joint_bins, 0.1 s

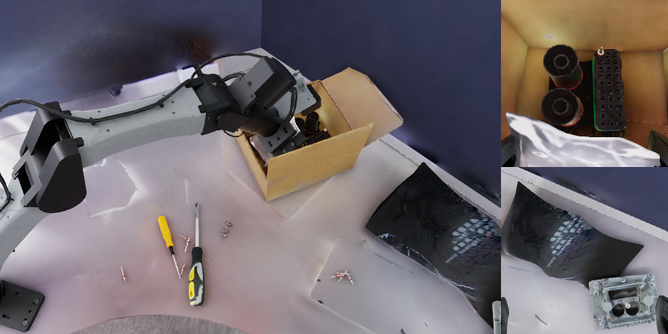R joints -13 77 98 -85 -5 -11, 270 -446 299, 45 -1 -89, -2 -100 1, 98. L joints -44 143 129 -37 0 1, 456 -40 83, 45 -44 -78, -71 -70 -1, 83. Camera -24 -103 811, 46 14 -88, 29 -96 0

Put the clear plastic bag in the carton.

128 128 128 128 128 128 255 128 128 128 128 128 128 207
